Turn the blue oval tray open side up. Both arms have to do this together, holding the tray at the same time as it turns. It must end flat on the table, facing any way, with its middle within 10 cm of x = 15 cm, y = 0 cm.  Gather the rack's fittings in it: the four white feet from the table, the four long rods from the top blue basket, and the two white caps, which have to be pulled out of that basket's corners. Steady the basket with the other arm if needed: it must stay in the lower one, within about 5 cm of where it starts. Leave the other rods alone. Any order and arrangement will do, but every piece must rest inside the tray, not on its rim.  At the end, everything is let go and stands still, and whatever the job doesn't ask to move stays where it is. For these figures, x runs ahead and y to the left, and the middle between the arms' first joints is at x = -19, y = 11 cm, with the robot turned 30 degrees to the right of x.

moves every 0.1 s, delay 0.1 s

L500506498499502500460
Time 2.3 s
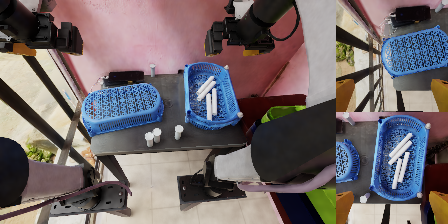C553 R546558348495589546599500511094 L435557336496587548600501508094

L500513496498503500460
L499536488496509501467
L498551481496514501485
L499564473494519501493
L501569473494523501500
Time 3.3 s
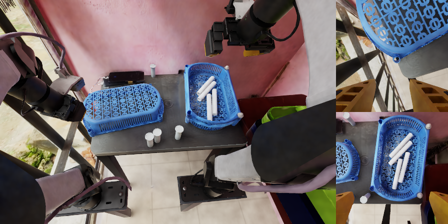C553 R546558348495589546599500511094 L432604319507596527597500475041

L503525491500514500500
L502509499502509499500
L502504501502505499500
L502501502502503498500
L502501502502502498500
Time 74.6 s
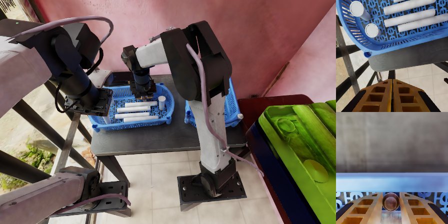C553 R480630369496597524598499518020 L457592317501597524600500492000

L501497502
L501497502
L501497501
L501497502
L501498501
hold
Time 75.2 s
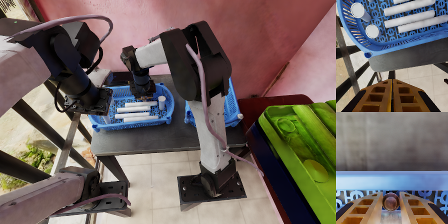C553 R480630369497597524598499518020 L457592317501597524600500492000

hold
hold
R500499500500500500514
R500499500500500500512
R500486502500500500508
R499473503
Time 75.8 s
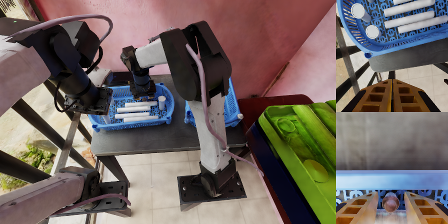C553 R481630368497597523598498518032 L457592318501597525600500492000

R513449501502501502500 L506501503500500499500
R524427503506502505500 L513501506501501498500
R547426494508502506500 L535503514503503495500
R566436491509503507500 L554507521503504492500
R580458479505503504500 L568510526503503490500
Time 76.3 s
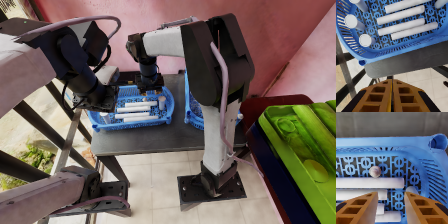C553 R495612362499597523599498515032 L467591323507595531599497486000

R582474473502502502500 L572511526503502489500
R581479470501501502500 L573511526503501488500
R580478471502500502500 L573511525502501489500
R579485472503498502500 L573511525502502489500
R577495473503497502500 L573512526502503490500
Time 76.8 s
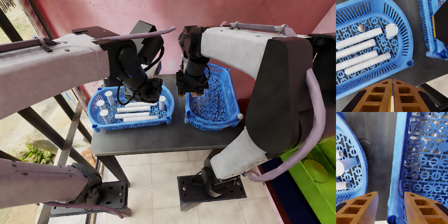C553 R532604350502597523600497503032 L499594337525588540596484476000

R577497471502496502500 L572512526503504490500
R576493470502495502500 L573513526503505490500
R571485473503494502500 L574513525503505491500
R567481475504492501500 L574513525503506491500
R545482486505490500500 L570513522502506492500
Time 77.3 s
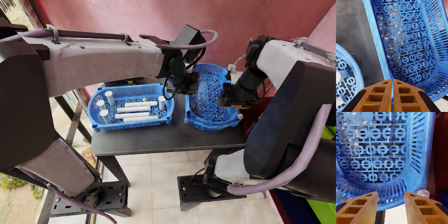C553 R567604335501598518600500494032 L531596352542578547590472466000

R529480500508490499500 L565514521502506492500
R513484507507491500500 L547513512500505495500
R507487508506494500500 L530513505499504497500
R504488508506496500500 L515510498498502499500
R503488508506497500500 L509508497497502499500
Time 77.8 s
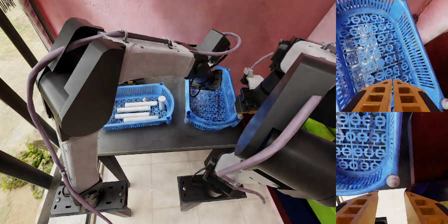C553 R573602332500598519600500502032 L547598359549572549587468461000

R504488508506498500500 L507509495497502500500
R504488508506499500500 L506511495497502500500
R503490507505500500500 L506512495497502500500
R501493505503500500500 L506512495497502501500
R501496502 L504511495497502501500
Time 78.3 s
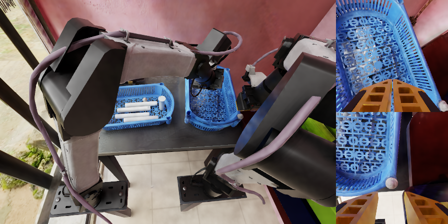C553 R574600334499597523600500503032 L548597360549572549586467461000

R501498501 L503508496497501500500
L501503497
hold
hold
hold
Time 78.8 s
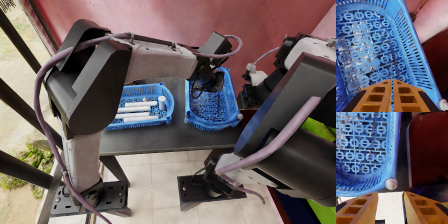C553 R574600334499597524600500503032 L549600359550573547586466461000

hold
R500504500 L503506502
R500509499 L507510505500501501500
R499519499 L516522510
R497530495 L524527515
R494536492496500502500 L524533514
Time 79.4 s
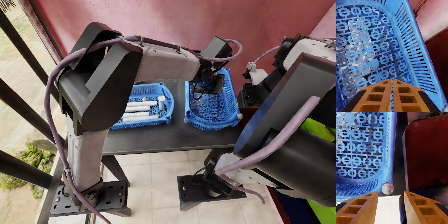C553 R575601336502596527600498503032 L552605360550574546586466461000

R494535492496500502500 L520537513501501500500
R494528493496500502500 L511533509
R494524492496500503500 L506529506
R494519492496500503500 L502519503
R494517492495500503500 L498517500
